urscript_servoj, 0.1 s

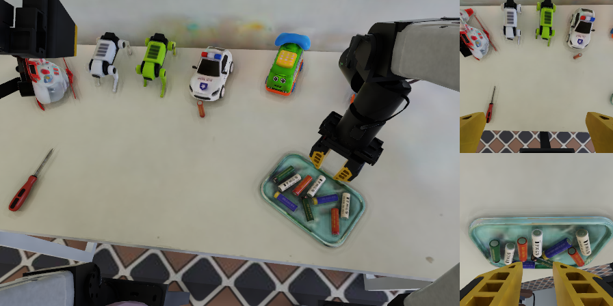R joints 9 107 71 -68 -13 42, 260 -147 59, -28 19 -94, -56 -83 0, 28. L joints 13 78 97 -83 7 10, 276 274 313, 45 -1 -89, 1 -100 2, 94. Camera 36 -1 545, 44 7 -89, 9 -100 -4
servoj([0.1653, 1.8682, 1.2313, -1.1936, -0.2309, 0.7336]) # right
rq_move(179) # right
servoj([0.2233, 1.3530, 1.6878, -1.4551, 0.1173, 0.1826]) # left
rq_move(0) # left

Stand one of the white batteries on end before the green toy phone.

servoj([0.1667, 1.8778, 1.2090, -1.1666, -0.2304, 0.7403]) # right
